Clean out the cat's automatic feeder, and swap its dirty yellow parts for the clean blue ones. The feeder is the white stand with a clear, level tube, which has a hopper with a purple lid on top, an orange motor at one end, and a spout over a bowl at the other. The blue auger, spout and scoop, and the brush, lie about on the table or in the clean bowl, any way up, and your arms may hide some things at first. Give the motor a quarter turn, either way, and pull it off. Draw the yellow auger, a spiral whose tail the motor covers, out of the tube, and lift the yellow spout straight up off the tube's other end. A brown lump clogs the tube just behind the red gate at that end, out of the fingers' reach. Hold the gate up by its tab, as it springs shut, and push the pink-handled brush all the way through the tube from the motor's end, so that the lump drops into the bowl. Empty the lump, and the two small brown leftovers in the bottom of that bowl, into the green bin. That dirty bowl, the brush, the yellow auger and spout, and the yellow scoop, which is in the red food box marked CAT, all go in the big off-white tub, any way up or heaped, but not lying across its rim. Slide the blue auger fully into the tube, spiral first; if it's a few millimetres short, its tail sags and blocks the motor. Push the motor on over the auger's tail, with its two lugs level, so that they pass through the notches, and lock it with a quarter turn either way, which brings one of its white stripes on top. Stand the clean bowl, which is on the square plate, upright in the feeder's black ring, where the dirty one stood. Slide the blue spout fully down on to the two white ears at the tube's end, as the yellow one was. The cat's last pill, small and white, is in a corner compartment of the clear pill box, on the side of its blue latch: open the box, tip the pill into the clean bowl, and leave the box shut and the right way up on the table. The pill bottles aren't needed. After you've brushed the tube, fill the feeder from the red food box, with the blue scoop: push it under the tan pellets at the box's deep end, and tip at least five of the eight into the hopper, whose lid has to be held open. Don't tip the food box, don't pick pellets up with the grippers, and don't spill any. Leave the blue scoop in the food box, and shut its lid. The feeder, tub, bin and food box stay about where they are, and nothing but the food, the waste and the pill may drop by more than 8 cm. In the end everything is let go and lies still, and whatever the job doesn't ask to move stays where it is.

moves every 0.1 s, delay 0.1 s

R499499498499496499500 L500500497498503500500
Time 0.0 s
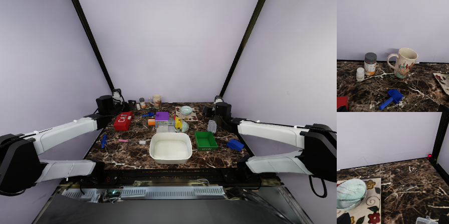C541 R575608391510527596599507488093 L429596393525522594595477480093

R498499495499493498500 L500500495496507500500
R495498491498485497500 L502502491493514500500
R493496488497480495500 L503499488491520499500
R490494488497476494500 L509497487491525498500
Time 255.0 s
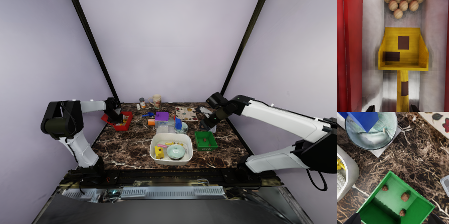C541 R555616355475592531578500563072 L395648390497596529600502504037

L511507501500503497500
L511506500500504497500
L511506500500504497500
L511505500500504497500
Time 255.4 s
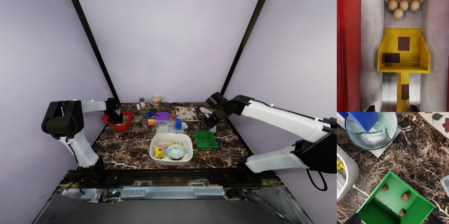C541 R555616355475592531578500563072 L395649390497596529600502504037

L511505500500503497500
L511505499500503497500
L511505499500504497500
L511506499500504497500
L511506499499504497500
L511506499499503497500
L512505499499503497500
L511505499500503497500
L511504499500504497500
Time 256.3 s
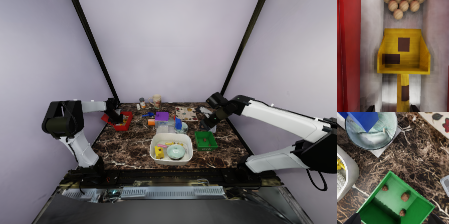C541 R555616355475592531578500563072 L396649390497596529600502503037

L514505498500505496500
L517506498500506495500
L518507498500506494500
L518506498500506494500
L517505499500505494500
L513504499500504496500
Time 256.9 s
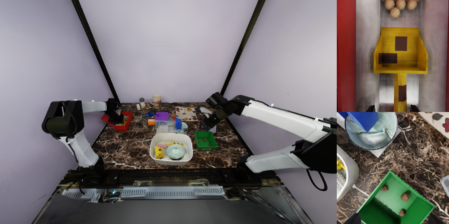C541 R555616355475592531578500563072 L396650390498596529600501503037

L510503500500503497500
L508502500500502497500
L508502500500503497500
L508502500500503497500
L508502500500503497500
L509502500500503497500
L509502500500503497500
L510502500500503497500
L510502500500503497500
L510502500500503497500
L509502500500503497500
L509502500500503497500
L508502500500503497500
L508502500500502497500
L508502500500503497500
L508502500500503497500
L508502500500503497500
L508502500500503497500
L508502500500503497500
L507502500500502498500
L507502500
L505502500
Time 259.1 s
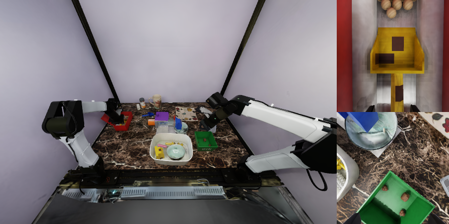C541 R555616355475592531578500563072 L398650390499596529600500501037

L503502500
L502502499
L502502499
L502502499
L502502499
L502502499
L502502499
L502501500
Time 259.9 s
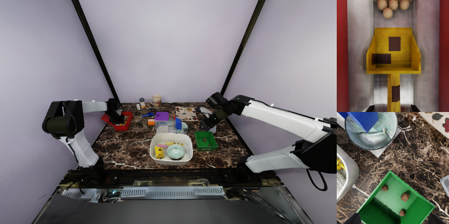C541 R555616355475592531578500563072 L398650390500596529600500501037

L501501500
hold
L500501500500500499492
L500501500500500499492
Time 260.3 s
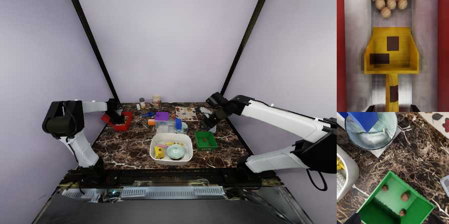C541 R555616355475592531578500563072 L398650390500596530600499501034

L500501500500500500484
L499500500500500500484
L499500500500500500485
L499500500499500500489
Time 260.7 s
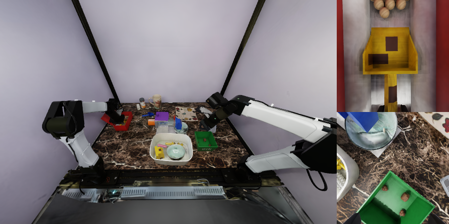C541 R555616355475592531578500563072 L399650390501595530600499501013

L499500500499500500491
L499500500499500500491
L499500500499500500495
L499500500499500500495
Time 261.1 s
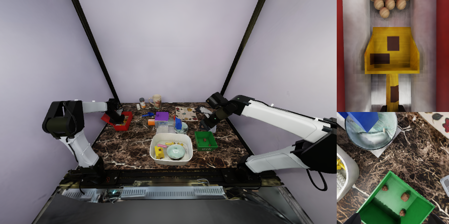C541 R555616355475592531578500563072 L399650390501595530600499501012

L499500500500500500495
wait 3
L500493499
L500485499
L500476499
L500468499
L500461501
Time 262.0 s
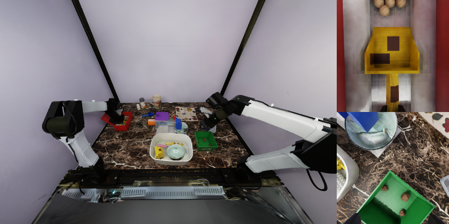C541 R555616355475592531578500563072 L399648389501596527600499500012

L499457501
L501448492
L503439483
L510439471503504501490
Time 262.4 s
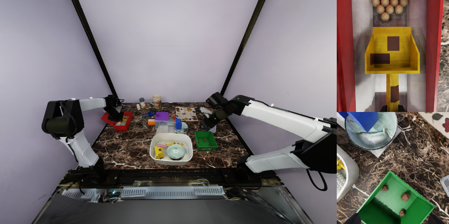C541 R555616355475592531578500563072 L399638388501596527600499500012

L515444465502508501490
L519455461501511502490
L522465459499515502490
L523470458499518502490
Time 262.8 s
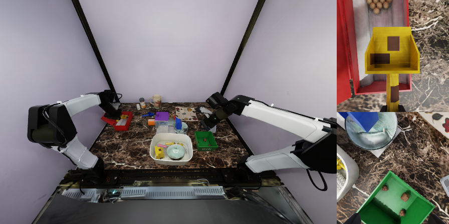C541 R555616355475592531578500563072 L405627379503596527599500489012

L520476463499517502490
L522480461498517502490
L524484459497517503490
L525487458497517503490
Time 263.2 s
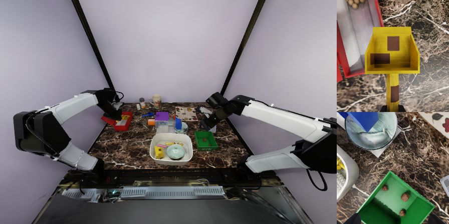C541 R555616355475592531578500563072 L411621371506596526597501474012

L527487457497517503490
L526488457497516503490
L526489457497516503490
L527491458497516503490
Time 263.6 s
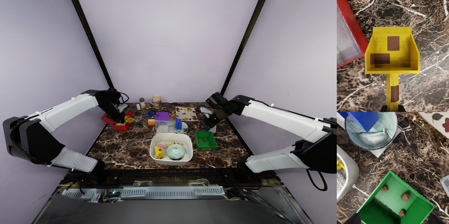C541 R555616355475592531578500563072 L422618361510597522590501455012

L526492459497515504490
L527493460498514504490
L516494470499509504490
L515493473500507503490
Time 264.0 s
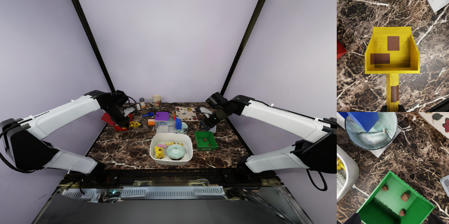C541 R555616355475592531578500563072 L435617350512598516577500437012

L517493475500507503490
L524492471500509503490
L519492477501507502490
L520492481501506502490
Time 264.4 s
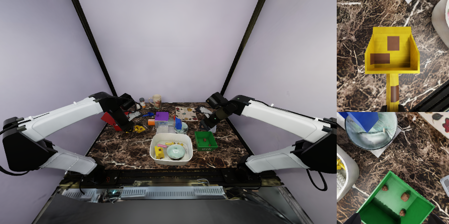C541 R555616355475592531578500563072 L442617342512599512568500427012

L523492484501506502490
L531492481501509502490
L524493484501507502490
L523494486502507502490
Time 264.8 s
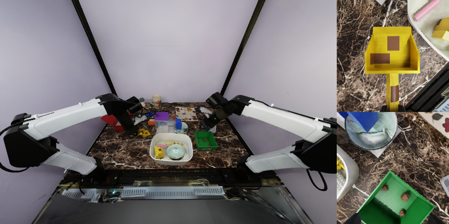C541 R555616355475592531578500563072 L452617336512599509559500419012

L525494488502508502490
L533495485501510502490
L539497483501513501490
L538499484501513501490
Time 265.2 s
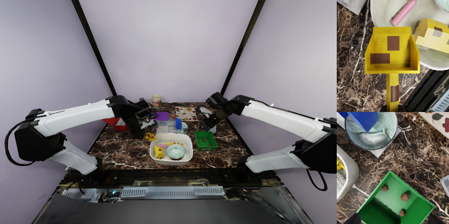C541 R555616355475592531578500563072 L462618331510599506548500412012

L535498487501513500490
L539499489501515500490
L541500490501517499490
L537500491500515499490
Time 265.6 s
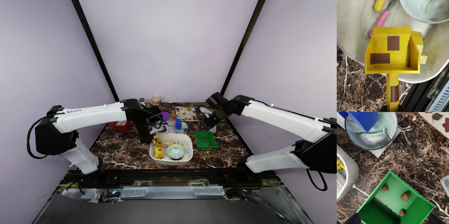C541 R555616355475592531578500563072 L474622326507600503532500405012

L537503491500515498490
L539504493500515498490
L540505494500515497490
L539512496500511497490
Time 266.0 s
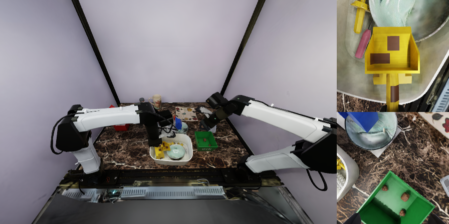C541 R555616355475592531578500563072 L484625324506600500519499402012

L532515498501507497490
L527514500501504496490
L522507501502502495490
L517505500502501494490
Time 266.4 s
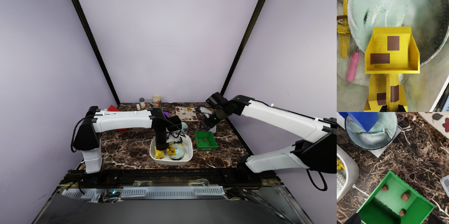C541 R555616355475592531578500563072 L491633323504600498514498401012

L512504499502500495490
L508506498501500496490
L503509498
L501510498
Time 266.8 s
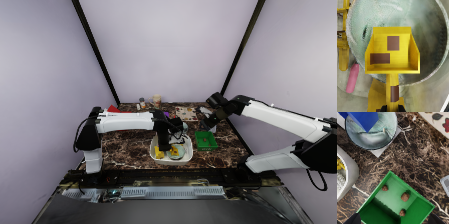C541 R555616355475592531578500563072 L493635323508600499513498401012

L501509497
L501509497
L501509496
L501508497
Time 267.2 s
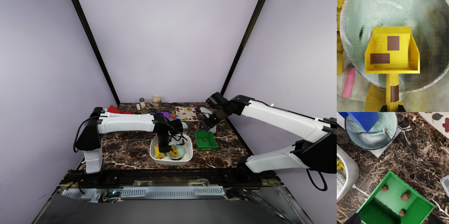C541 R555616355475592531578500563072 L493638323508600499512498401012

L501504497
L501502498
L500501498
L499501498
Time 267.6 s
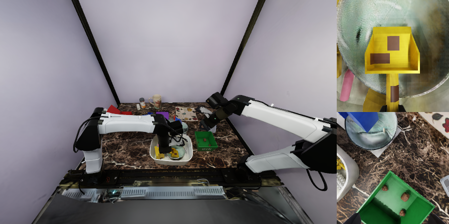C541 R555616355475592531578500563072 L494639322509600500512499401012

L499501498
L499501498
L499501498
L499501498
L499501498
L499501498
L498501498
L498500498
hold
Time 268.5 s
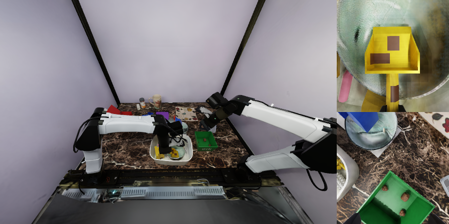C541 R555616355475592531578500563072 L494640322508600499512498401012

L500497500
L500497500
L500497500500500499519
L500497500501500499519
L500497500500500499517
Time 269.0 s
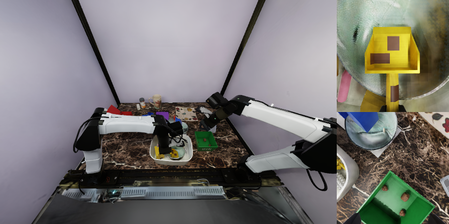C541 R555616355475592531578500563072 L494640322508600499512498401029

L500497500
L499497500
L499497500
L499497500
L498486501
L497476500
L485459503502496497500
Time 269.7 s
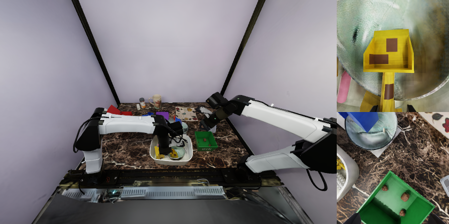C541 R555616355475592531578500563072 L494640322508600499512498401030

L475444505503493493500
L464443512504491491500
L457449518505491491500
L450464525504490494500
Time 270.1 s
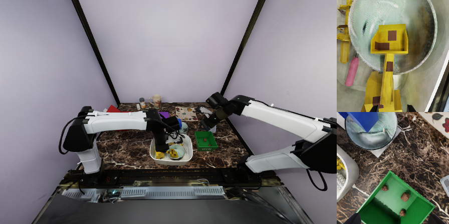C541 R555616355475592531578500563072 L488626322517599503516500401030

L462483520502492499500
L464490521502494499500
L465490523503496498500
L459488529503496497500
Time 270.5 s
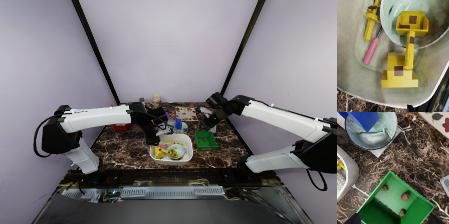C541 R555616355475592531578500563072 L477624328517598504525500403030

L469484525504497495500
L473484525504499495500
L473490524503500495500
L468493530503499495500
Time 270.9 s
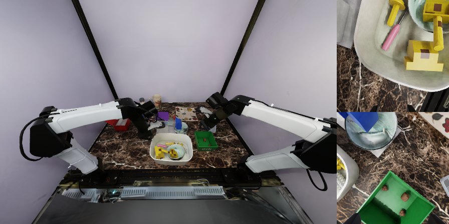C541 R555616355475592531578500563072 L468621336520598508530501405030

L474492527503499496500
L477490527504500495500
L480491528504501494500
L475493534504500494500
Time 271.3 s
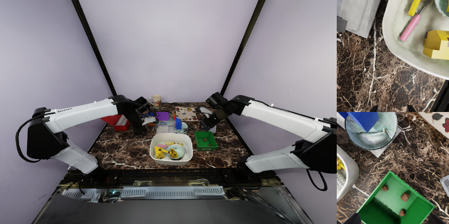C541 R555616355475592531578500563072 L460621344522597509534501406030

L478493530505500495500
L480494529505501495505
L483495530505502494505
L479496536504501494500
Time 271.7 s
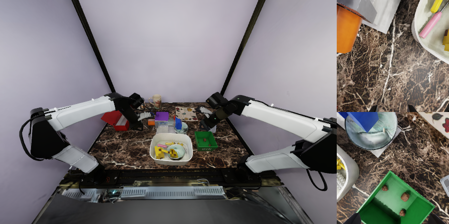C541 R555616355475592531578500563072 L452621354524596511538501407034

L482497531504500495500
L485501532504501496500
L488501535504501495500
L485502543504500494500
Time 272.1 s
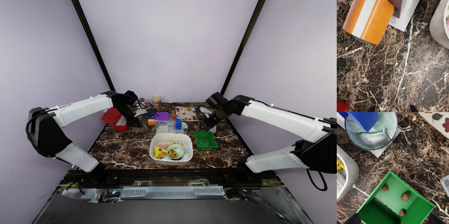C541 R555616355475592531578500563072 L446622362527595513540501409034

L487499538504499495500
L490496540506500495500
L493493542507501494500
L490495550508500493500
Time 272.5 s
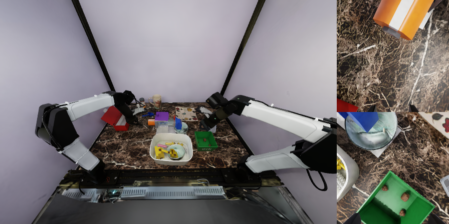C541 R555616355475592531578500563072 L440626373529595514544499410034

L490495543507499494500
L491498542507499495500
L494497543507500494500
L493497551507499494500
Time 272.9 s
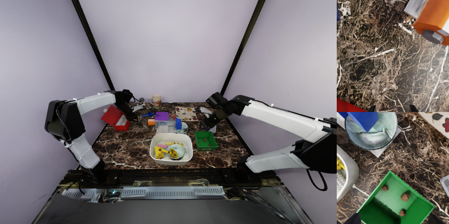C541 R555616355475592531578500563072 L437629382531594516546499411034

L492497543507499495500
L494499543507498495500
L496500542507498494500
L496501551508497493500
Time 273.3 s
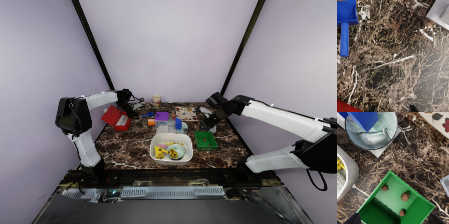C541 R555616355475592531578500563072 L435633392533593518549499413034

L495500544507498494500
L497501540507497494500
L501498535507498494500
L503497536508497494500
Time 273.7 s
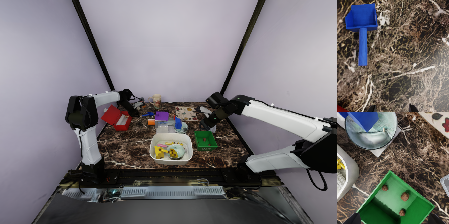C541 R555616355475592531578500563072 L434638402536591521552499414034

L502498535507497494500
L500497531506496495500
L499493527506496495500
L500492523506496495500
